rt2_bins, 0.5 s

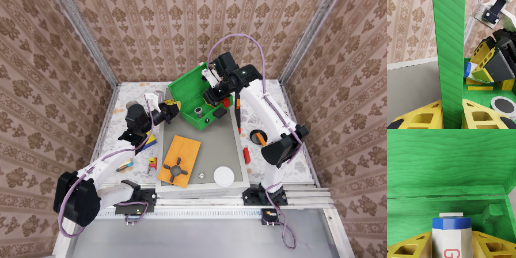R 387 -55 279, 40 37 -84, 66 -75 -1, 32. L 337 91 296, 67 -74 -1, -69 -62 37, 13. Camera -108 3 845, 50 3 -87, 0 -100 -3

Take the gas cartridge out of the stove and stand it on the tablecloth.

0 129 129 129 128 128 127 255 127 128 128 128 128 130 255
